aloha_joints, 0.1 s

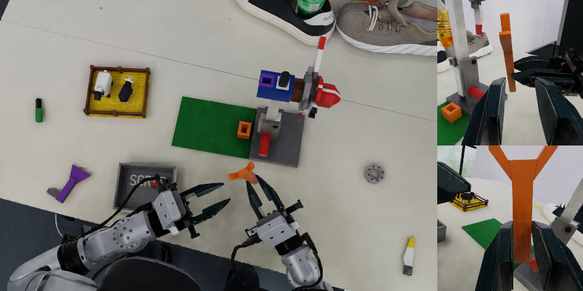R joints 4 -58 27 -25 26 -20 0, 266 -75 140, 71 70 7, 65 -69 32, 15. L joints -2 39 -37 -41 -28 6 0, 228 -23 154, 63 -77 9, -77 -63 2, 26. Camera 79 -60 947, 28 8 -96, 27 -96 0
[-0.028, 0.687, -0.640, -0.716, -0.487, 0.104, 0.005, 0.31, 0.069, -1.009, 0.463, -0.434, 0.448, -0.356, -0.006, 0.19]

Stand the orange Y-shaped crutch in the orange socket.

[-0.028, 0.688, -0.640, -0.716, -0.487, 0.104, 0.005, 0.31, 0.097, -0.908, 0.511, -0.422, 0.349, -0.398, -0.068, 0.00]
